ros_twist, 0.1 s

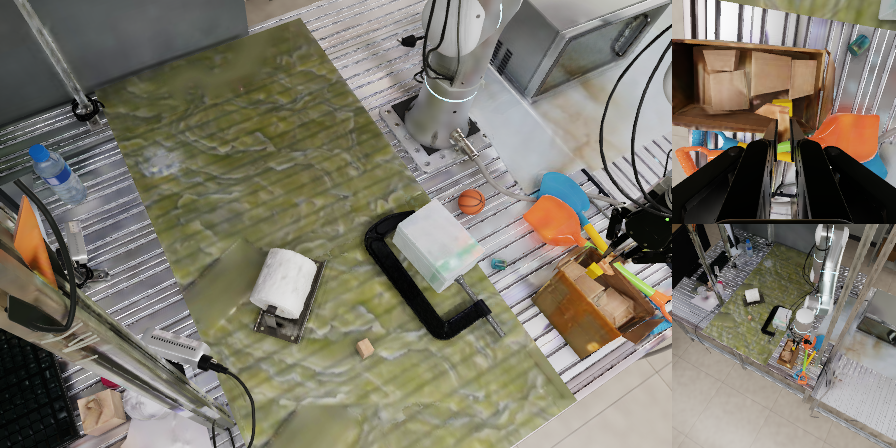R 501 12 174, 1 -10 -100, -99 -14 0, 11. Camera 536 -654 1003, -37 26 -89, 49 87 5

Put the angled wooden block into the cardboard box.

twist: {linear: {x: 0.005, y: 0.004, z: -0.025}, angular: {x: 0.00, y: 0.00, z: 0.00}}
gripper: {position: 0.000}
